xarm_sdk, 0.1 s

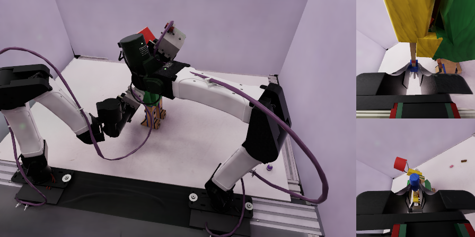R 282 -53 340, 99 -4 -13, -10 -85 -52, 22. L 302 76 124, 100 -7 -5, -8 -86 -51, 22. Camera -346 -219 727, 70 11 -71, 15 -99 0
right.set_servo_cartesian([282.4, -53.3, 340.1, -103.6, -57.7, -80.9])
right.set_gripper_position(198)
left.set_servo_cartesian([302.3, 75.8, 124.5, -95.2, -59.3, -89.3])
left.set_gripper_position(199)

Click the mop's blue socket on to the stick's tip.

right.set_servo_cartesian([278.8, -42.6, 311.9, -111.2, -61.0, -71.0])
right.set_gripper_position(103)
left.set_servo_cartesian([303.7, 57.2, 158.7, -84.0, -66.8, -102.7])
left.set_gripper_position(76)
